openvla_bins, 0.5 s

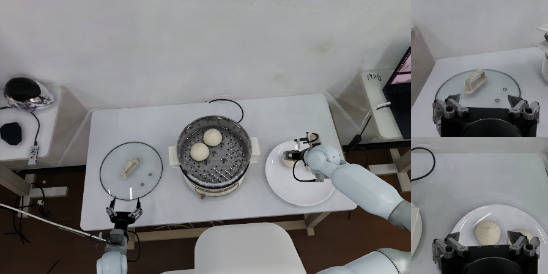R 365 62 1331, -3 -4 100, 100 -9 3, 89. L -315 245 1325, -2 -62 78, 99 6 8, 90. Camera 1390, -2 -47 -88

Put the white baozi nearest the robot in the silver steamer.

173 147 161 128 128 128 254 128 128 128 128 128 128 255
